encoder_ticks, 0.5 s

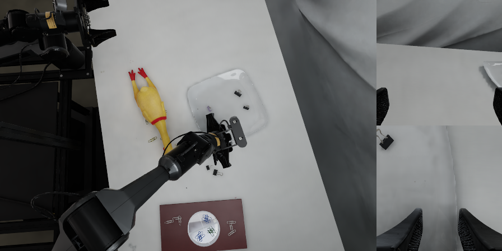R joints 27 121 -79 -20 24 40, 460 -90 58, 52 12 -85, 9 -99 -8, 34. L joints 11 1 -1 -3 17 0, 182 309 196, 98 5 -18, 6 -100 5, 100. Camera 319 -160 757, 4 19 -98, 98 -21 0
2361,3426,1150,1820,2320,2503,34,2171,2059,2038,2018,2237,2050,100

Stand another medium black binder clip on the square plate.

2226,3463,1031,2043,2721,2514,34,2171,2059,2038,2018,2237,2050,100
